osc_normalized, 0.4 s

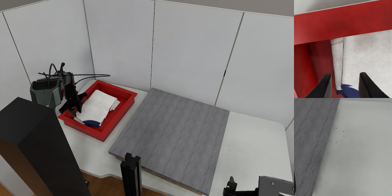R 114 -306 281, 85 3 -53, 4 -100 2, 99. L 350 494 71, -2 -1 -100, 95 -30 -1, 26. Camera -248 -110 899, 68 24 -69, 33 -94 0

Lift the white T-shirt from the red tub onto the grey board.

[0.000, 0.000, 0.000, 0.000, 0.000, 0.000, -1.00, 0.012, 0.002, -0.082, -0.010, -0.009, -0.023, 0.49]
